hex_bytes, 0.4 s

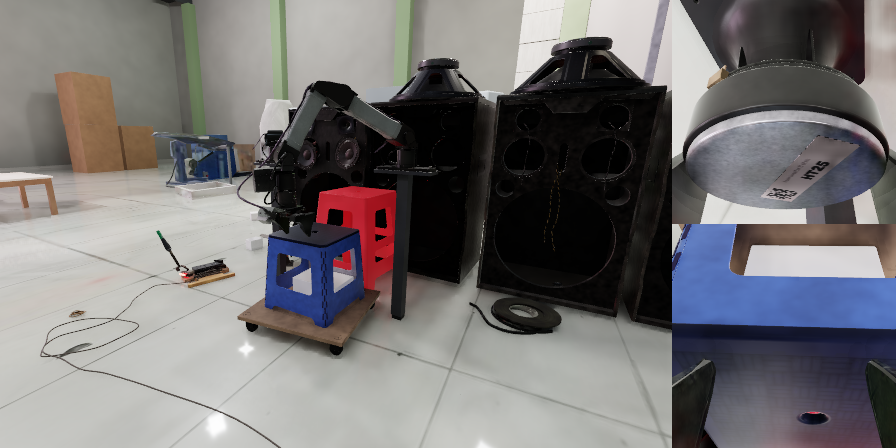R -130 300 1088, 4 100 -4, -84 5 54, 87. L -289 619 1780, 0 100 -2, 98 0 -18, 86. Camera 684, 0 24 97, 100 0 0

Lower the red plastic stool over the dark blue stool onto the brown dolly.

7F48247FA7FD7FD7F70007FA7FC8078157F4801000
